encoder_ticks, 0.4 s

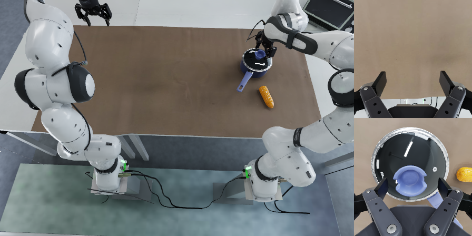R joints -65 36 76 -103 -35 107 90, 609 -403 132, -3 0 -100, -92 -39 2, 87. L joints -2 2 2 -86 -2 88 3, 562 437 343, -3 -3 -100, 0 -100 3, 88. Camera -245 23 1077, 42 3 -91, 5 -100 -1
1312,2455,2918,881,1644,3264,3071,87,2023,2073,2075,1064,2027,3050,2087,88

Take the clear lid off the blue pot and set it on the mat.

1317,2463,2904,858,1625,3306,3076,88,2023,2073,2075,1064,2027,3050,2087,88
